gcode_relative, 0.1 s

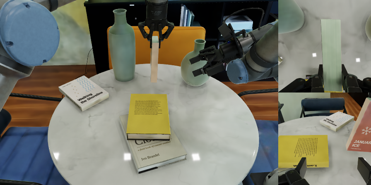R 413 -278 185, 9 88 -46, 99 -11 0, 83. L 536 -156 226, 6 2 -100, -9 -100 -2, 28. Camera -297 -59 616, 80 -3 -60, -5 -100 -3

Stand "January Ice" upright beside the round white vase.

T2 G91 G1 X5.5 Y-11.1 Z-12.9 A-0.6 B-1.9 C1.2 S0.0
